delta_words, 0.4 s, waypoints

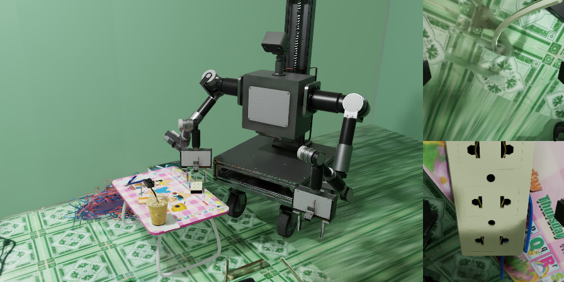R -75 831 1713, 0 100 0, -100 0 2, 82. L 374 811 1230, -2 100 -4, -80 0 60, 82. Base. Camera 882, 0 34 94, 100 0 0

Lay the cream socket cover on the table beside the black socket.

R right 1 down 15 near 2 tipaway 0 L right 0 tipaway 0 B500500500
